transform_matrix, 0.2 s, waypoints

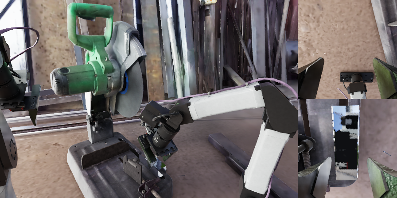R 231 -72 114, 50 17 -85, 32 -95 0, 63. L 274 355 311, 49 1 -87, -1 -100 -1, 87. Camera -321 118 577, 90 -26 -35, -27 -96 1
right matrix: 0.805 0.323 0.498 0.231 0.274 -0.946 0.171 -0.072 0.526 -0.001 -0.850 0.114; gripper: 0.063
left matrix: 0.873 -0.006 0.487 0.274 -0.012 -1.000 0.008 0.355 0.487 -0.013 -0.873 0.311; gripper: 0.087

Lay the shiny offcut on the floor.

right matrix: 0.791 0.357 0.498 0.244 0.294 -0.934 0.203 -0.064 0.537 -0.015 -0.843 0.098
